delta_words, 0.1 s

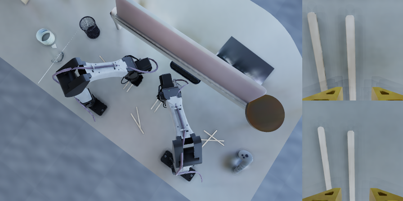R 76 915 118, -2 100 6, 80 5 -59, 21. L -99 937 229, 0 100 -1, 81 0 -58, 22. Camera 964, -1 99 12, 100 1 0

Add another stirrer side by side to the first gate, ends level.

R right 37 up 10 near 33 tipnear 2 open 1 L left 9 up 25 away 10 tipaway 1 cw 6 tipright 2 open 1
